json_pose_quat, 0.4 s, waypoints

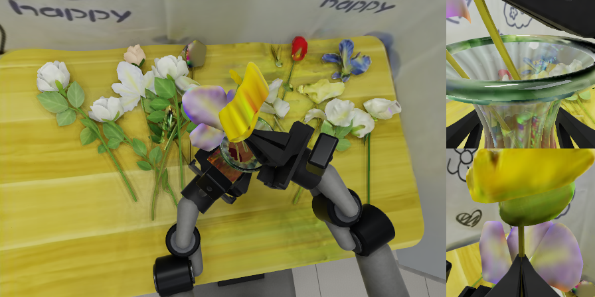R 489 95 265, 58 81 6, 81 -58 2, 0. L 474 76 158, 64 -77 0, -77 -64 -1, 64. Camera 409 187 658, 14 -15 -98, -13 -98 13
{"right": {"position": [0.489, 0.095, 0.265], "rotation": [0.327, -0.605, -0.320, -0.652], "gripper": 0.000}, "left": {"position": [0.474, 0.076, 0.158], "rotation": [0.297, 0.640, -0.302, 0.641], "gripper": 0.064}}

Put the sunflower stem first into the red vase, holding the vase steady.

{"right": {"position": [0.490, 0.094, 0.264], "rotation": [0.324, -0.608, -0.321, -0.650], "gripper": 0.014}, "left": {"rotation": [0.297, 0.640, -0.303, 0.640], "gripper": 0.057}}
